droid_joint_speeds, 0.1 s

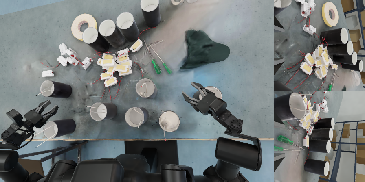R joints 17 -34 -54 -147 -39 64 56, 350 -322 252, 70 61 -37, 66 -75 4, 47. L joints 37 55 80 -143 75 78 -29, 322 370 258, 67 -39 -63, -52 -85 -2, 48. Camera 284 -228 909, 12 20 -97, -6 -98 -21

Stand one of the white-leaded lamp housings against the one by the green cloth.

[0.00, -0.11, 0.03, 0.09, -0.01, -0.10, 0.09, 0.57, 0.27, -0.02, 0.16, 0.03, -0.29, -0.23, -0.38, 0.57]
